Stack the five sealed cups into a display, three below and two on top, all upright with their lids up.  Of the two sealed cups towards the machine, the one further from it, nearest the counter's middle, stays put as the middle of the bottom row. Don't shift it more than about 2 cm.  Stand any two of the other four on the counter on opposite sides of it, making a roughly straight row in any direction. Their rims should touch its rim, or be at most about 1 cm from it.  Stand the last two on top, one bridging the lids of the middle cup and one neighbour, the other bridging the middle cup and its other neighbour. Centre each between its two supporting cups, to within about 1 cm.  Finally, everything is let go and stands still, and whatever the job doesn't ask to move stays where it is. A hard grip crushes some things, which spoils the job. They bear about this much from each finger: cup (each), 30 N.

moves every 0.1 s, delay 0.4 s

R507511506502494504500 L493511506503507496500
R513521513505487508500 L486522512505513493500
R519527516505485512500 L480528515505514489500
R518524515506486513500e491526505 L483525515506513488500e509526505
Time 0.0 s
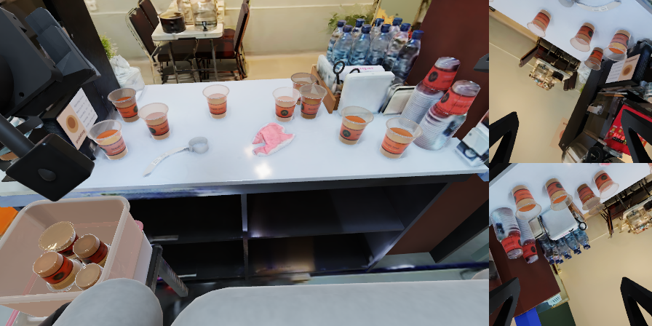C546 R580542314497561579414459529089e615572222 L447541311496560580418544463089e419573216

R514523517505488514500e493525512 L486525517506512486500e508526512
R511518518506489516500 L487519518507512485500
R509515520505491517500 L489517519506509484500
R506518521503493518500 L493518521504507482500
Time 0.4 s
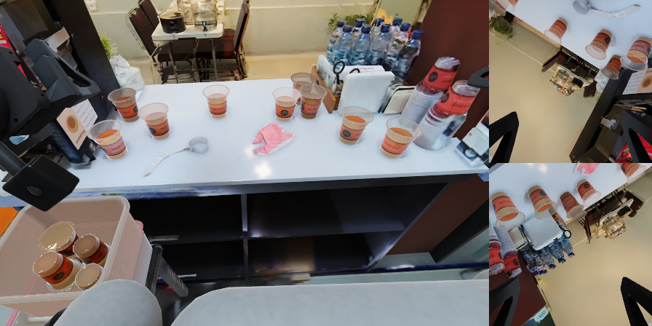C546 R584551319476556579415448511089e612578220 L443550316516555582418553480089e422578215

R502514521502495519500 L498515521503505481500
R500514522501496519500 L497514521501503481500
R498512523500499520500 L499512521500501480500
R497510523499500520500 L500511521500500480500
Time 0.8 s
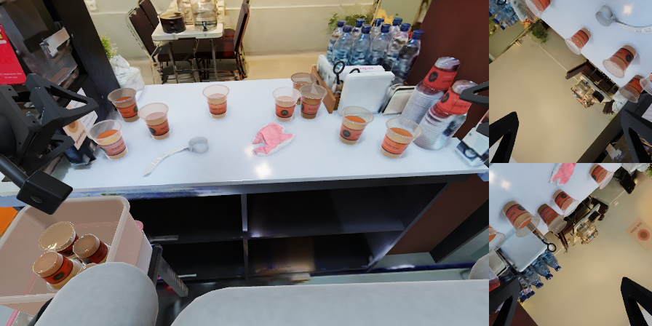C546 R588561327453544577429429497089e610586225 L438560324539543581430572496089e424586219

R496508522498502520500 L503510520499499480500
R495508523497502520500 L503509520498497480500
R493508523497503520500 L504508520498497481500
R493507523497504519500 L505507519498497481500
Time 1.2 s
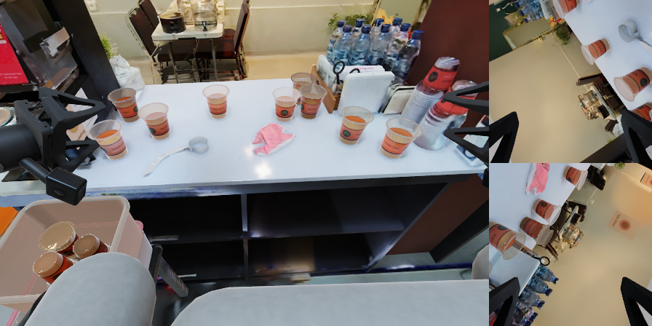C546 R587568335439530573451413495089e609590229 L438567332553529580452588499089e425591223

R492506522496504519500 L505506519497496481500
R490506521496504519500 L505506519497495480500
R490505521496505519500 L507505518497495480500
R488504520496505519500 L509504517497495481500
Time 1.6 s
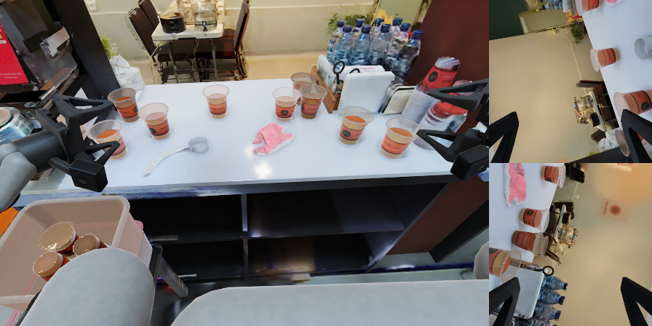C546 R584572344435517574477403502089e607594232 L439572340556517581478597495089e427595225

R487503520496505519500 L508503517497495481500
R487502520496505519500 L508503517497494481500
R486503520496506518500 L508503516497494481500
R487503520496506518500 L508503515497494481500
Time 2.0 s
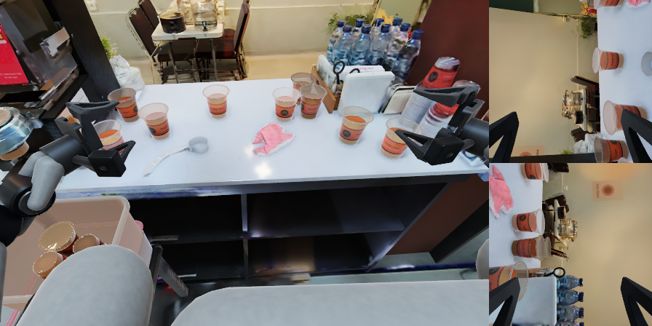C546 R582577352438507578503401511089e603598234 L440577348552507585506599488089e431599227

R486503519496507518500 L507504515497493481500
R487503520495508518500 L507503515497492482500
R485503519495507517500 L507504514496492483500
R487504519495508517500 L505505513496491483500
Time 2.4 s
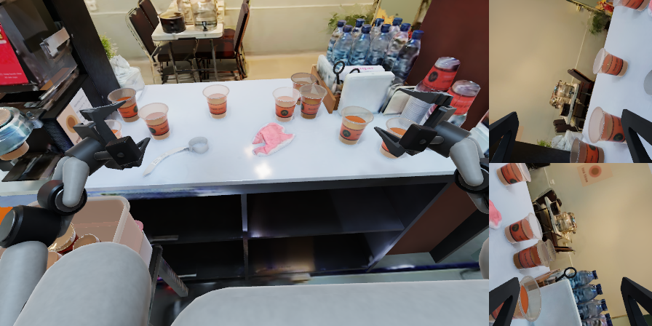C546 R577581360445498583530406518089e598603236 L442581354544499590532593485089e436603228

R487505518494509516500 L505506511495491483500
R486505517494509516500 L504507510495490484500
R486505516493509516500 L503507509494490485500
R487506515493510515500 L503508508493490485500
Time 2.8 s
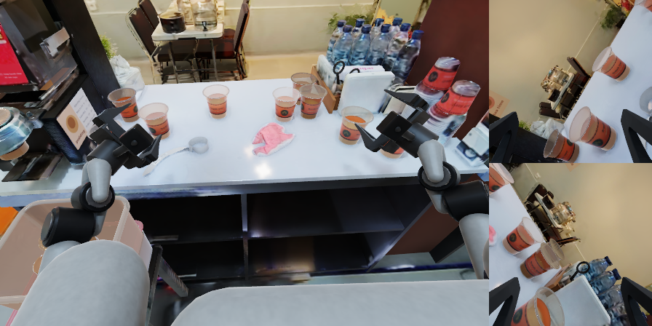C546 R572585368455494589554418522089e591608239 L443585360532496595557581485089e443608229

R487506513492510514500 L501508506493490486500
R487507512491510514500 L501508504493489486500
R486507510491510513500 L499510501492489486500
R486508509491510513500 L500509499492490486500
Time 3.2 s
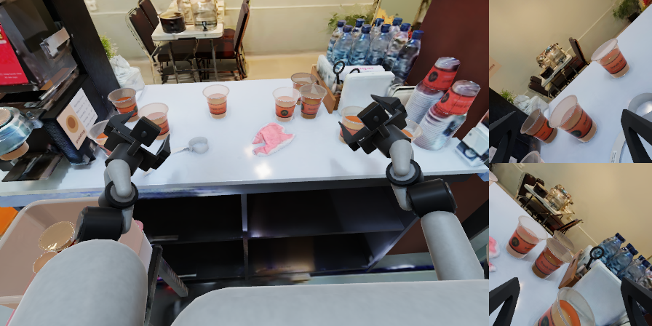C546 R567590374469497595573435522089e582612242 L444591364517500599575564487089e450612231

R487509507490509513500 L498510497492490487500
R487509505489509513500 L499511496492490486500
R486509503490509513500 L499511494492490485500
R484508502491509514500 L500510493493491485500
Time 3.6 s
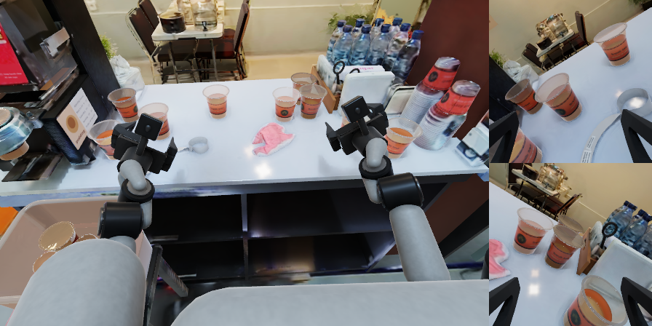C546 R562597378483508598586453519089e573614246 L443597365502511599588547494089e457614232

R485509501492509514500 L502509493494492486500
R485508501494507513500e478500509 L501508493495493490500
R487508501495506510500e483499507 L500505494497494491500
R489508500496504508500 L501503496499496492500
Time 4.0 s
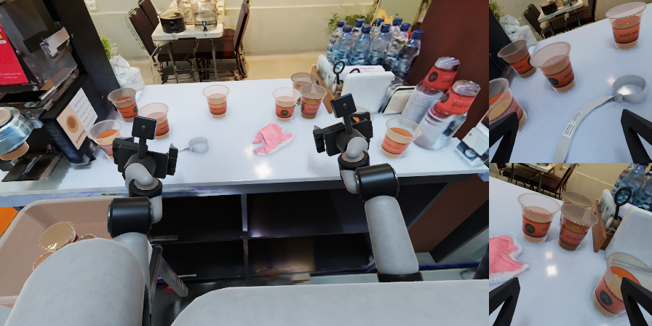C546 R557604379493523597595472513089e564615250 L441604362489524596596526504089e461615234

R489504500498503507500 L501501497500497494500
R491503500499503506500 L501501496500496495500
R490507499498503506500 L502502496500496495500
R490507499498502506500 L503504496500498495500
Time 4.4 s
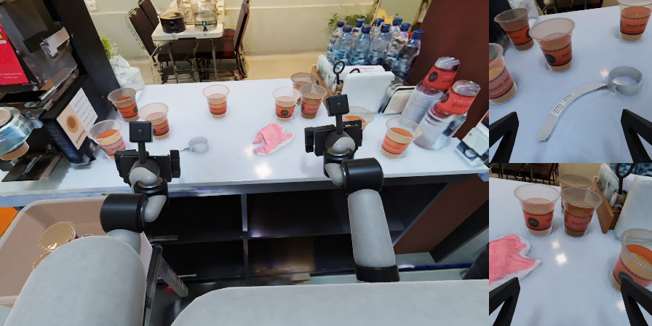C546 R554607379500530595599487504089e556616253 L442609359484532593599512513089e454613234

R492503500498501504500e497499502 L504502498500499496500e506502499
R493503500498501503500 L503501498500499496500
R494502500e500500502 L503499499501499497500e504501500
R494501501500500502500 L503500499501499497500
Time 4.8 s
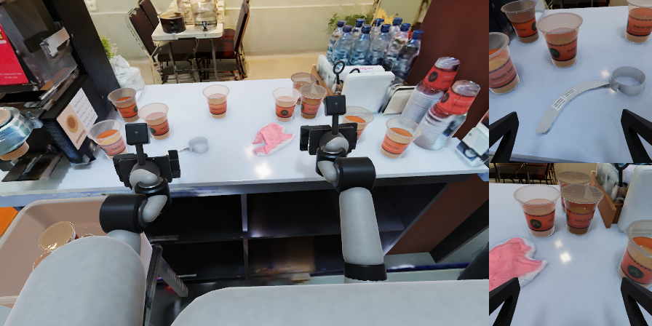C546 R551608379502531595600495499089e551615253 L441610357481534592598506518089e454614234

R496500501 L503500499
R496499501 L504499500
R496498501 L504498501
R496498501 L504498501
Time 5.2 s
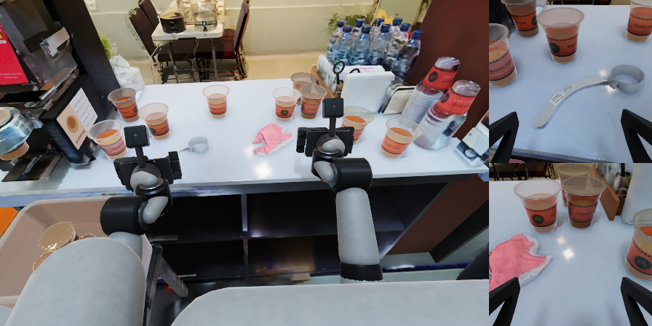C546 R550610379503534594600499497089e549615253 L441611357480535592598502520089e456614233

R497499501 L502498501
L502498501
L501498500
hold
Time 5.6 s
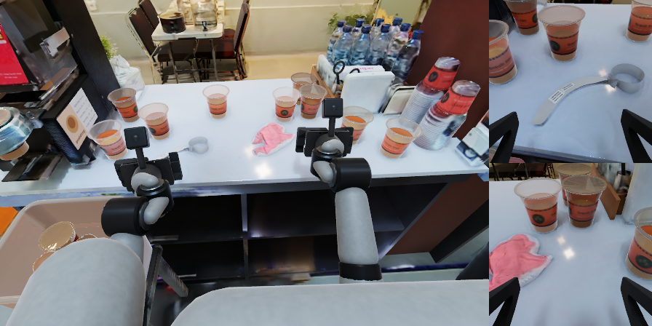C546 R549610379503534594600499497089e549615253 L441611356480535592598501521089e457614233

hold
hold
hold
B505502501
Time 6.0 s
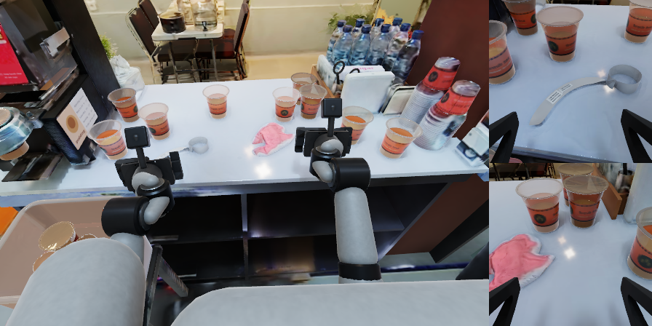C546 R549610379503534594600500497089e549615253 L442611356481535592598500520089e457614233

B509503501
B514505500
B517506500
B518507500
B518507500
B518507500
B518507500
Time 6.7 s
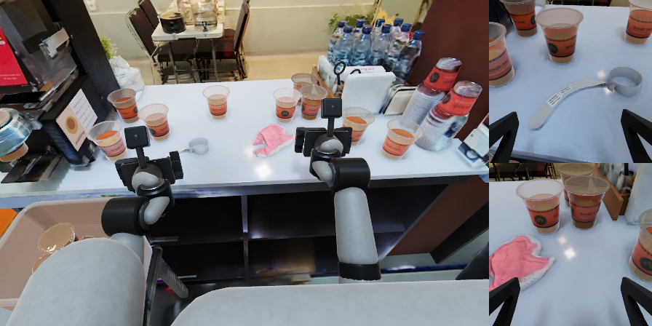C546 R549610379502534594600500497089e549615254 L442611357481535592598500520089e457614234

B518507500
B518507500
B518507500
B519507500
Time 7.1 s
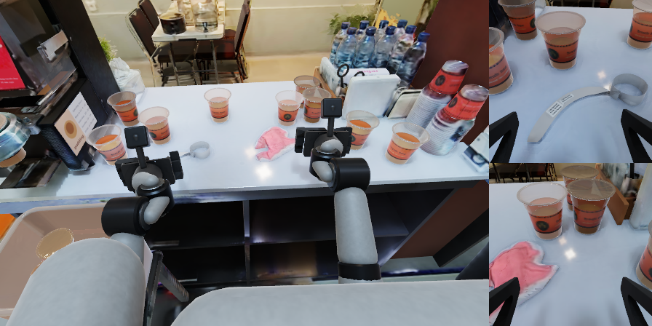C545 R547606385503534594600500497089e547610260 L440606363481535592598500520089e454610240

B519507500
B519507500
B518507500
B518507500
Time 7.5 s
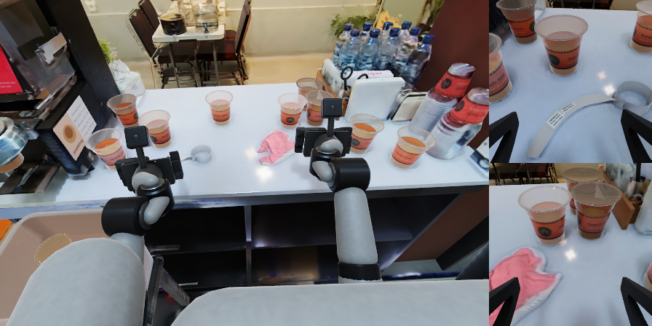C546 R546609379502534594600500497089e546614253 L439609356481535592598500520089e454613233

B518507500
B518507500
B518507500
B518507500
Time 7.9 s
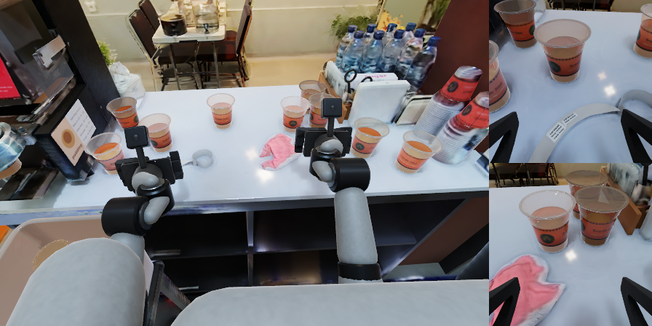C546 R549606388503534594600500497089e548610262 L442606366481535592598500520089e456610242

B518507500
B519507500
B519507500
B519507500
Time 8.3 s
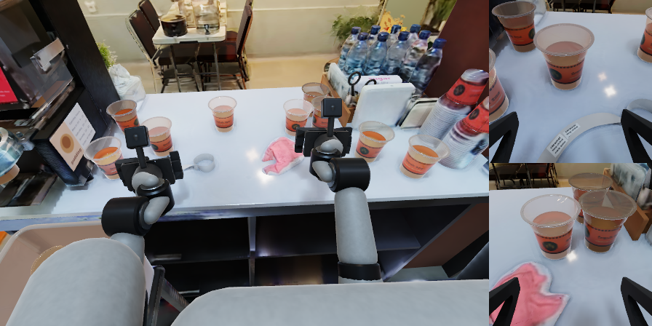C546 R549607383502534594600500498089e550611258 L442607361480535592598500521089e458611237

B518507500
B518507500
B518507500
B518507500
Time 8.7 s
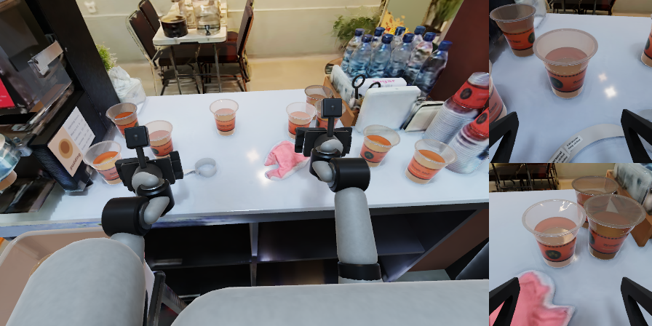C546 R550602386502534594600500498089e551607261 L443602363480535592598500521089e459606240

B518507500
B518507500
B518507500
B518507500
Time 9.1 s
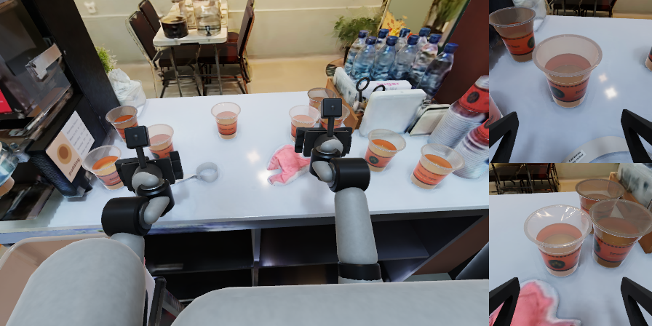C546 R546606383503534594600500497089e546610258 L439606361481535592598500520089e454610238

B514506500
B509504500
B505503500
hold
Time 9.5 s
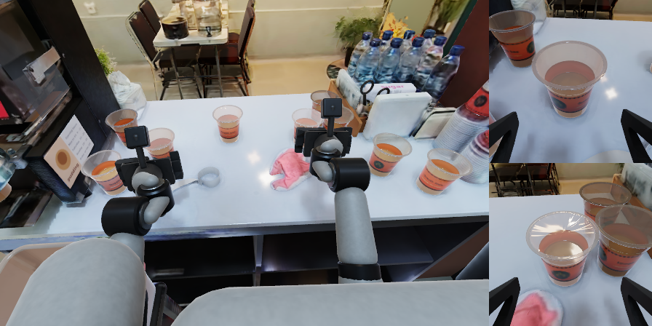C546 R548608382502534594600500497089e548613256 L441609359481535592598500520089e456612236

hold
hold
hold
R499507508 L499507509
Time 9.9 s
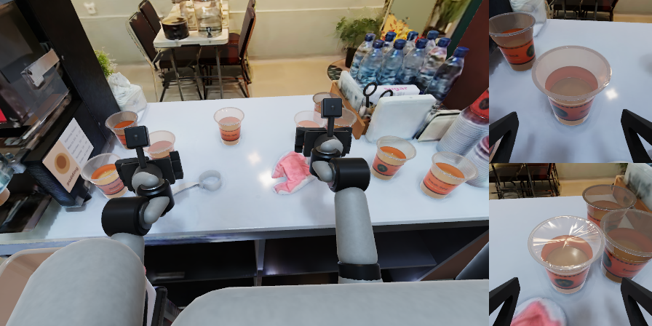C546 R543607383503534594600500497089e542611258 L436607362482535592598500520089e450611239

R498514516 L498514518
R499519523 L497521525499501501500
R503517524 L497518525e515504520
R501509516 L499510517e521505515
R501506514e491496510 L502509515
R503507515e490496511 L502511515
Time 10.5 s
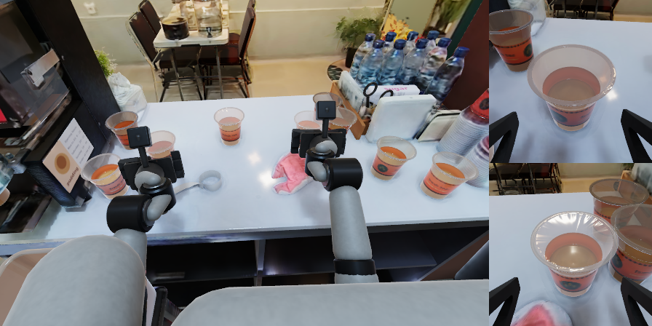C546 R541611387503535594600500497089e541611260 L435611366481534592598500520089e450611241

R502510514 L500512515
R502505509 L502506510e513502510
R502502508 L502504509e515502509
R503502508 L501505509
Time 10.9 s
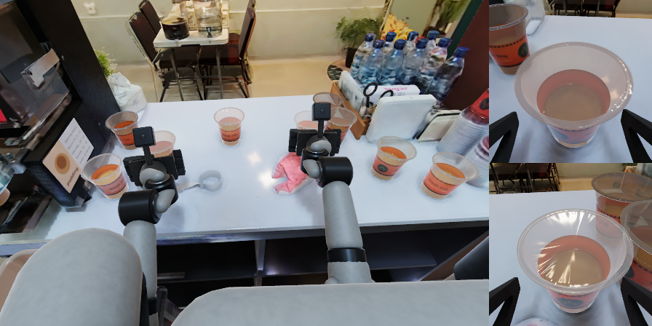C546 R541616394503535594600500496089e539609265 L433616373481534592598501520089e454611246

R502503508 L499507508
R502503508 L500504508
R502503507 L500504508
R502503507 L500505507e510501508
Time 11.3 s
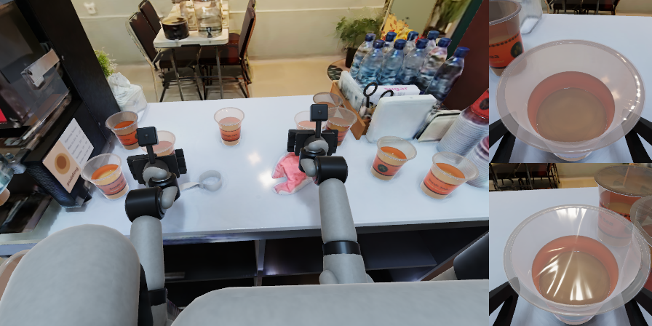C546 R541619397503535594600500496089e538608268 L433619376481534592598501520089e457612250

R502502506e494497505 L501504506e511501507
R502500504500500500495e494498504 L501502504500501499495
R502499502500500500495 L499501502499500500495
R502500500500500500491 L499500501499500500491
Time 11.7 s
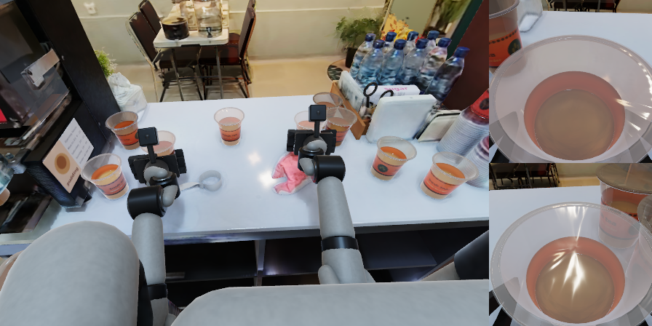C546 R542621400503535594600500496089e537607270 L433621379481534592598501520089e457611252

R502501500500500500491 L500500501500500500491
R502500500500500500491 L500501501500500500491
R502500500500500500491 L499501501500500500491
R502500500500500500491 L499502500499500500491
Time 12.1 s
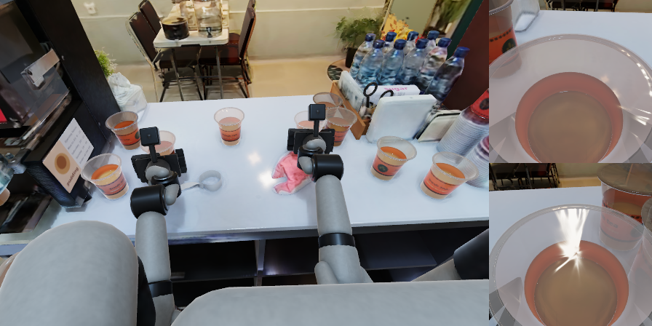C546 R541621401503535594600500496083e536607271 L433621380482535592598501519082e460612253

R501500500500500500491 L500501500500501500491
R501500500500500500491 L500500501500501500491
R501500500500500500491 L500501500500500500491
R501500500500500500491 L500501500500500500495
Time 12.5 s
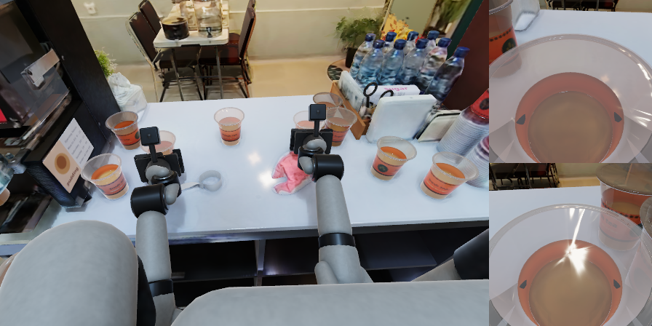C546 R542621401503535594600500496069e536607271 L433621380481535592598501520068e460612253

R501500500500500500495 L500501500500500500495
R501500500500500500495 L500501500500500500495
R501501500500500500495 L500501500500500500506
R500500500500500500506
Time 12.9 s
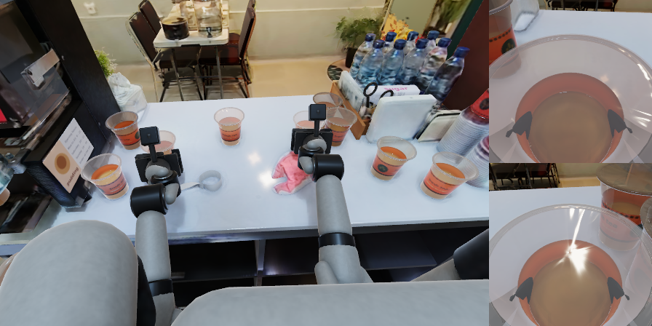C546 R542621401503535594600500496065e536607271 L433621380482535592598501519064e460612253

hold
hold
R497490500 L499492498
R494480500 L497484496
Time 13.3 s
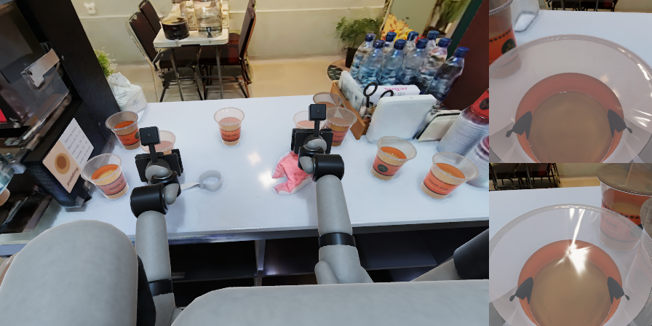C546 R542621401503535594600501497065e536607271 L433621380482535592598501519064e460612253

R486470499500499499500 L500475497500504500500
R478461499502497500500 L505466501502508500500
R475462496503496500500 L514472509502513500500
R474468493503495500500 L519480515503516501500
R469480490501492500500 L523491518502517500500
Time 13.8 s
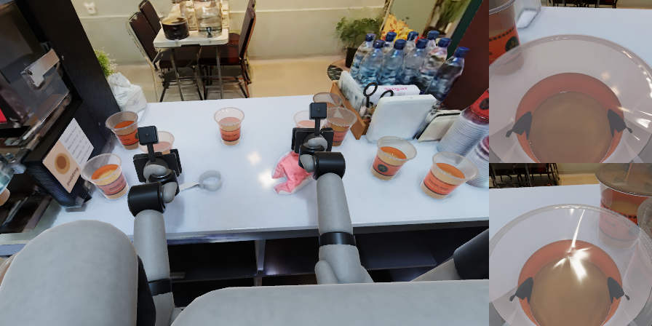C546 R541620400503537593600500497065e536606271 L432620379482537591598501519064e459611254

R469489488501490500500 L523497518501517500500
R480496492500493499500 L517495512501511500500
R482504494500491500500 L515492511502510500500
R481507496500489500500 L517492511502511500500
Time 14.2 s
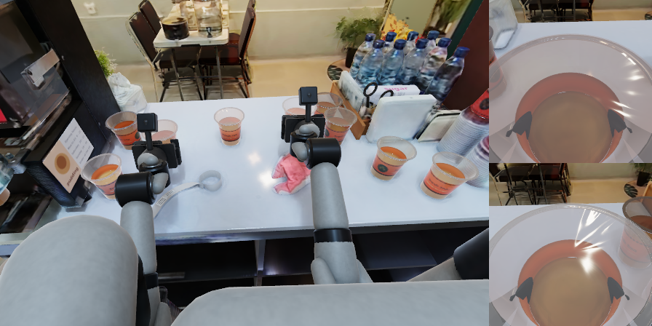C546 R530607399496535594600501504065e535606271 L437613382498536593600500502064e453610255

R479507496501489500500 L518493512502511500500
R483503497502492500500 L513494508502507500500
R485502498502493500500 L511493507502506500500
R487505498501493500500 L511494507502506499500
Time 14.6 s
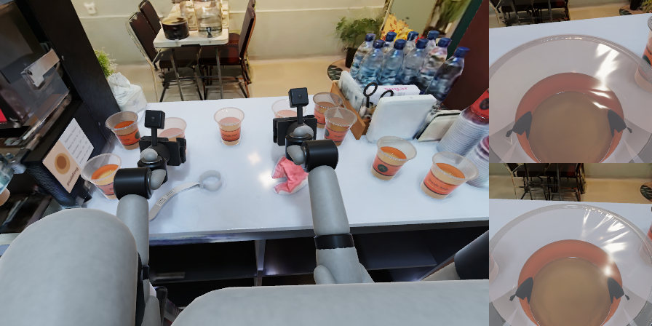C546 R523608395486536592599500515065e537607269 L442614387513537592599500486064e448608258

R487505499500493500500 L510492507502506499500
R489503499501494500500 L509493506502505500500
R490500500501495500500 L510493505502505500500
R490500500501495500500 L510493505501505500500
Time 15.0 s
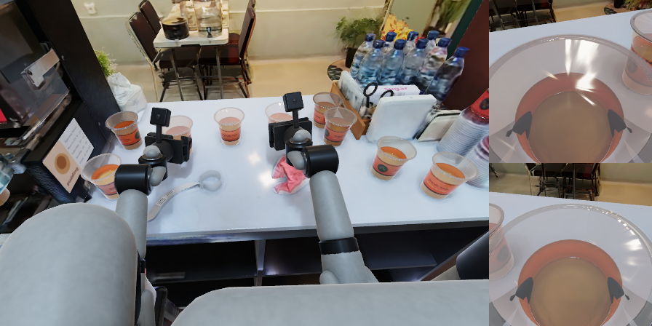C546 R519610394477535591597500524065e540608268 L446615390521536591597500477064e446606260

R490501500501495501500 L509493505501505500500
R492499500502496501500 L507492504502504500500
R494498500 L506492503502502499500
R496497500 L505493502
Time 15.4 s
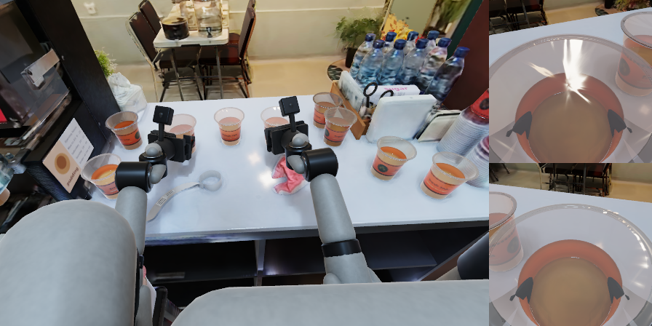C546 R516613394471536589595500531065e542608267 L448615391526536589596500472064e444605262

R496497500 L505493502
R496497500 L504493501
R496497500 L504493501
R497498501 L503496501
